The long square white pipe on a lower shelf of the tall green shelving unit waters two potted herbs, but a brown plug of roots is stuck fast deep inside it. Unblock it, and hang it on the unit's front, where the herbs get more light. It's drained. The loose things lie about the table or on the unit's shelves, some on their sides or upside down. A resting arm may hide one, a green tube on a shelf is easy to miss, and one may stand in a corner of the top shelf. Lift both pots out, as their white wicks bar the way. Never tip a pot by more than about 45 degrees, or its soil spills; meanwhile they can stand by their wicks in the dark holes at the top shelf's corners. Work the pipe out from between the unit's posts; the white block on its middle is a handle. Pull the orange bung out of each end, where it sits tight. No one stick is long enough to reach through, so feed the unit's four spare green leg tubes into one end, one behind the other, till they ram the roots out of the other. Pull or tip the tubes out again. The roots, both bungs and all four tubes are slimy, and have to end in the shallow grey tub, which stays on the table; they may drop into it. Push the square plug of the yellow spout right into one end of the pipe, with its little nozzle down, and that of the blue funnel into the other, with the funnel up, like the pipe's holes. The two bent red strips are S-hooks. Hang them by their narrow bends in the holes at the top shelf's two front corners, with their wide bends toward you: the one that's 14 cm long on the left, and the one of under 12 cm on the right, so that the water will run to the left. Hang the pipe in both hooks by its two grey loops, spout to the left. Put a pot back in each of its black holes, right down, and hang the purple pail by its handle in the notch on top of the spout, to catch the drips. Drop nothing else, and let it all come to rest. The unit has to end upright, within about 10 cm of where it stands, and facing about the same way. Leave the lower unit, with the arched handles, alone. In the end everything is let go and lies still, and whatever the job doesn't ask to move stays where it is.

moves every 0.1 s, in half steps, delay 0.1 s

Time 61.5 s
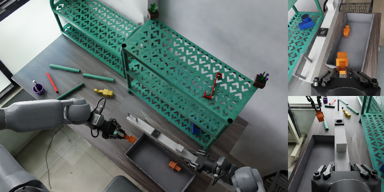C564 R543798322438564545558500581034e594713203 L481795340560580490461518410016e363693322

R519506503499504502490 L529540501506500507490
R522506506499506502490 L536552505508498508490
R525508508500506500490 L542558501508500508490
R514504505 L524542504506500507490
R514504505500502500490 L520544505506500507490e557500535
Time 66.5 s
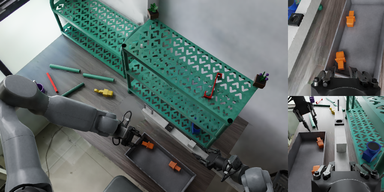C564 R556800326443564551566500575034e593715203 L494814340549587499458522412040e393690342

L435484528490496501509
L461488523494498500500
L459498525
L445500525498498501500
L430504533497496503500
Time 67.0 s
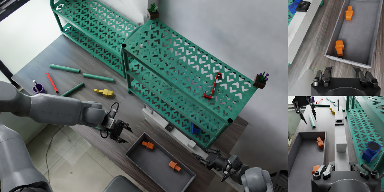C564 R556800326443564551566500575034e593715203 L481811345549587494459517410051e380688335

L455502524
L455504526498498501500
L443504527496498499500
L429506535
L451504525498496501500
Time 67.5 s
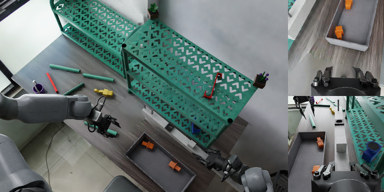C564 R556800326443564551566500575034e593715203 L466812352548587492460514410051e371689329

L453504525
L444504529496498501500
L429508535
L451504527
L450506523496498501500
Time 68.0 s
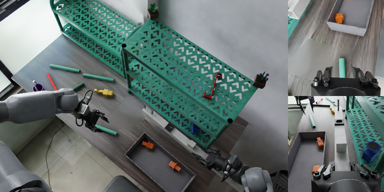C564 R556800326443564551566500575034e593715203 L452814358547588491461512409051e364690323

L441508526
L427512538496496501500
L448508524496496501500
L456512522495496503500
L458514515492496502500
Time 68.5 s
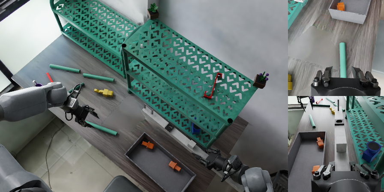C564 R556800326443564551566500575034e593715203 L440815364547587488462508408051e362691321

L456516520494496502500
L462514514
L470512510497498503500
L479508506
L483508505496500501500
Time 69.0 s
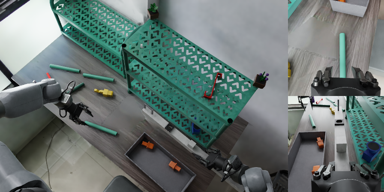C564 R556800326443564551566500575034e593715203 L432818368547587486464504407051e364691323

L485508504
L483508505496498501500
L483508505
L483508505497498503500
L486506502
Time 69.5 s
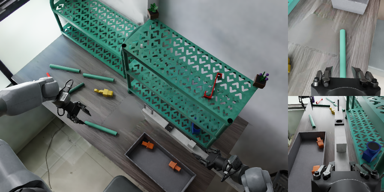C564 R556800326443564551566500575034e593715203 L429819369547587484464502407051e366691325

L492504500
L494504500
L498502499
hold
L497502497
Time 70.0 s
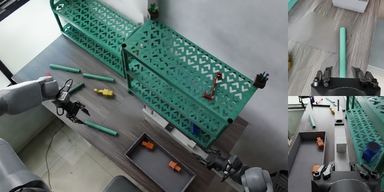C564 R556800326443564551566500575034e593715203 L427820370546587483465501406051e367691325

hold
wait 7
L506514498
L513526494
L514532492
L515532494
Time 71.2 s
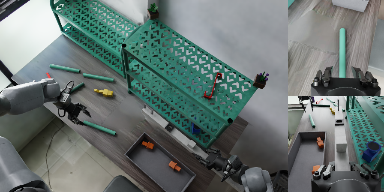C564 R556800326443564551566500575034e593715203 L429823368546587483465501406051e369691327

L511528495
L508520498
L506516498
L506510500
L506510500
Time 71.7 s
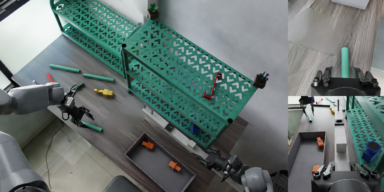C564 R556800326443564551566500575034e593715203 L432829367546587483465500406051e374692331

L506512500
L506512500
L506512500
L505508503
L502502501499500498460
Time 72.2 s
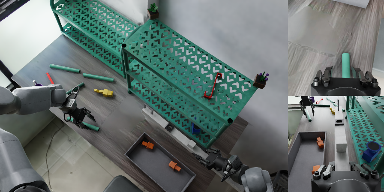C564 R556800326443564551566500575034e593715203 L433832366546587483465500406051e376693333

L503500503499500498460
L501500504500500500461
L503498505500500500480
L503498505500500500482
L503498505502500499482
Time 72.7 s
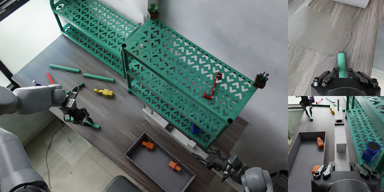C564 R556800326443564551566500575034e593715203 L433832366546587482465500406018e377693333

L505498503502500499482
L505498503
L505498503
L503498503
L503498503
L503498505
L503498505
L503498503
L503498503
L503498505
L503498505
L503498503
L503498505
L503498505
L503498505
L503498505
L503498503
L503498503
L503498503
L503498503
L503498503
hold
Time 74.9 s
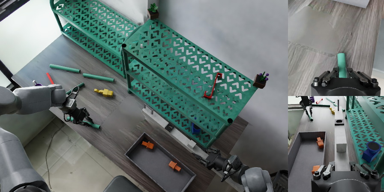C564 R556800326443564551566500575034e593715203 L433832366547587483465500406018e376693333

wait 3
R492498502500498500490 L497484503
R484496502501496502490 L493466504
R474492505501492502490 L498448517500504500490
R469490508502490501490 L505438528500506500490
R472490510502492501490 L509438535502506499490
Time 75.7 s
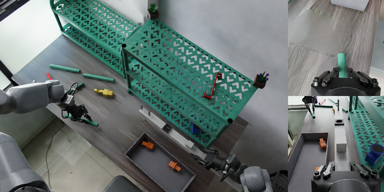C564 R553799326440564549564501577034e593715204 L432824369545587482463500407018e373691330

R477492508502492499490 L509442535502506499490
R477492506502492499490 L511444541501508502490
R475490509501492502490 L512440546502508501490
R481492505 L509458535
R482492509502494499490 L506460531500506500490
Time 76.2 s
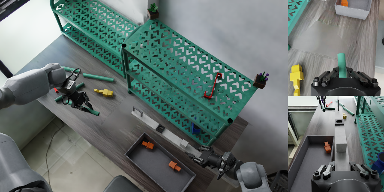C564 R547798327437563545559501581034e593715207 L435809378544588480457501410018e373688330

R477492508502494499490 L507450533499508502490
R471490508502492501490 L515440548502508501490
R479492506501494502490 L509458533
R485494506 L509466527502504499490
R491496506500498500490 L509468520500506500490
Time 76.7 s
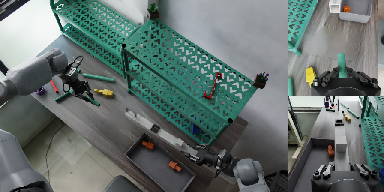C564 R542796328434562543555501584034e592715209 L437798386541588477451500413018e376685333

R491496504 L514466521
R491496504502496499490 L508474516501502502490
R493496504 L506480513501502502490
R493496504 L507484511
R497498503 L503490505
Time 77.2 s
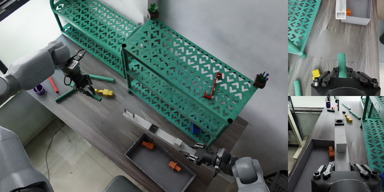C564 R541796328433562542553500585034e592715210 L440791390540589476448500414018e379683334

R497498503 L506496498
R497498505 L511498495
R497498505 L515498494500502500490
R499500502 L515496494
L511496495
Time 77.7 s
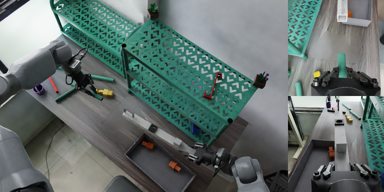C564 R540795328433562542553500585034e592715211 L442790389540589476448500415018e380683335

L505498497
hold
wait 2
L509522487
L518542475499500498490
L518558460
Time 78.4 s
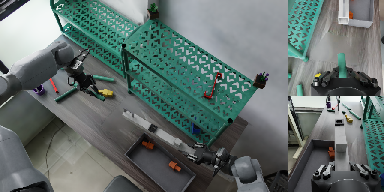C564 R540796328433562542553500585034e592715211 L445792388540588477448501414018e380683335

L518562458496498499490
L519562456
L512546466
L514546465498500499490
L517554464
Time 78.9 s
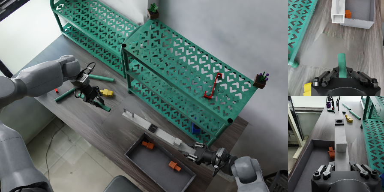C564 R540796328433562542553500585034e592715211 L450805380542588477449501414018e382686336

L519562454496498499490
L514544465
L510546468
L518556468498498501490
L518562460
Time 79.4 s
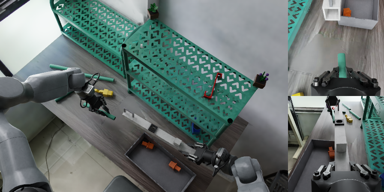C564 R540796329433562542553500585034e592715211 L455817373544587477451502413018e386690339

L516562467
L518564475
L510544485
L502526493
L500510500499498498534
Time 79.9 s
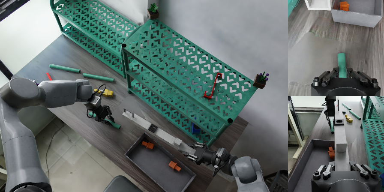C564 R540796329433562542553500585034e592715211 L460831367543587476451500413018e393695342

L499504498499500498534
L496502499498500501528e509496504
L496502501498500501510e509496504
L496502501
L496502501
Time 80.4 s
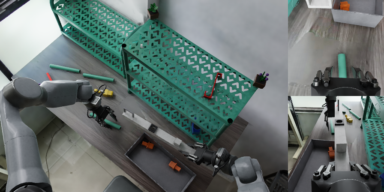C564 R540796329433562542553500585034e592715211 L460831367544586475451500413051e394695342

L496502499
L496502499
L494502500
L492500500
L464494514501496502500
L439490527
L442492524
L445490527501496502500
L445488527
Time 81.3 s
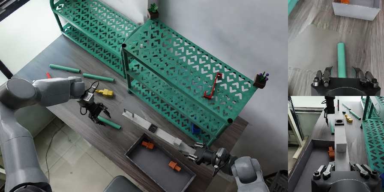C564 R540796329433562542553500585034e592715211 L451829371544586476453500412051e390694341

L443490527501494502500e486490495
L456494520
L465494516
L470496512
L474496511
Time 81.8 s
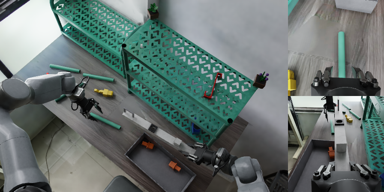C564 R540796329433562542553500585034e592715211 L441827376544587478455500411051e387693339

L477498508500498500500
L479498508
L481498505
L483498505500498500500
L483498505
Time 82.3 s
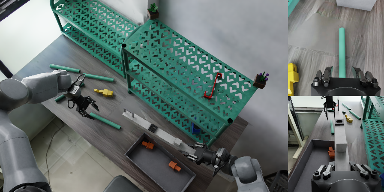C564 R540796329433562542553500585034e592715211 L437826378545587478455501411051e386693339

L485500504
L490500503
L493502498
L493502498
L495502497
L495502497
L495502497
L495502497
L495502497
L495502497
L496502499
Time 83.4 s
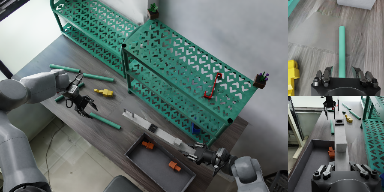C564 R540796329433562542553500585034e592715211 L435825379545587479456501410051e385693338

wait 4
L505510497
L511518495
L514520496
L508512500
L507508502
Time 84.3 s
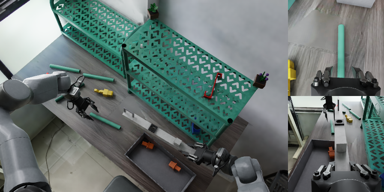C564 R540796329433562542553500585034e592715211 L436829378545587478456500410051e387694339

L511508501
L513510501
L510512499
L510512499
L508506500500500500460
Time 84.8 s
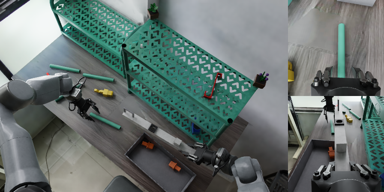C564 R540796329433562542553500585034e592715211 L437832378545587478456500410051e389696340

L507500502500500500460
L503498503500500500460
L503498503500500500479
L505500503500500500483
L505500503500500500483
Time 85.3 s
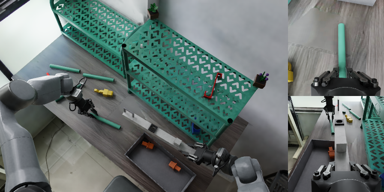C564 R540796329433562542553500585034e592715211 L438832378545587478456500410018e390696340

L504498501500500500483
hold
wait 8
L497488503
L495476503
L495454512502502499490
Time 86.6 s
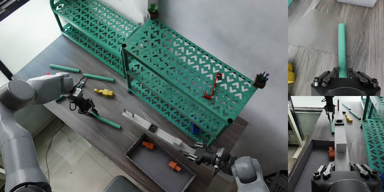C564 R540796329433562542553500585034e592715211 L438830378544587478456500410018e389695340

L496440516
L500448516
L502448516501504502490
L500440516499506502490
L507430527500504500490
